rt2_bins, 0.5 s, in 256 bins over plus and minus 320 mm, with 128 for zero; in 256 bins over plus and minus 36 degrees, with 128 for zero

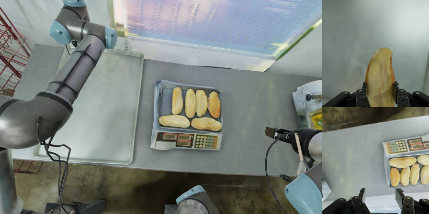R 359 -419 419, 45 -7 -89, 13 99 -1, 61. L 775 315 150, 0 0 -100, -14 99 0, 48. Camera 165 26 972, 40 -9 -91, 6 -99 13

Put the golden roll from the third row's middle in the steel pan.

0 128 128 128 128 128 128 78 122 116 137 128 128 123 118
